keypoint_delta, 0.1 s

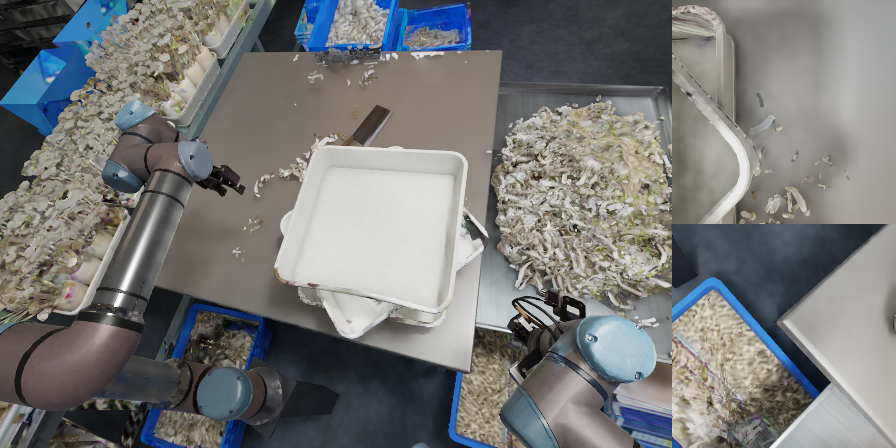R 196 806 98, -7 99 12, -51 -14 85, 55. L -476 735 530, 27 96 -7, -93 28 24, 70. Camera 1058, -21 86 46, 97 24 0

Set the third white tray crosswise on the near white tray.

R500500500502501496498499504 L485499503495502501504499499
